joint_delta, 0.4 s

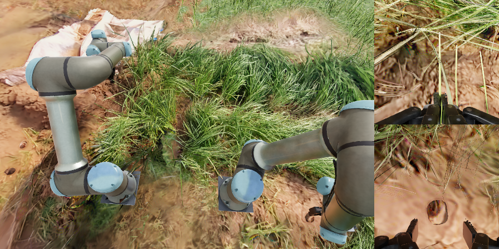R joints -22 -69 134 -154 -98 -112, -65 -696 124, -11 8 -99, 0 100 8, 64. L joints 96 -42 70 -104 -87 -76, 674 497 171, -25 2 -97, -96 13 25, 4. Camera -152 -41 1142, 48 1 -88, 6 -100 1

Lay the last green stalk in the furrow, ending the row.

R482563496448503484499 L500547518437484512496
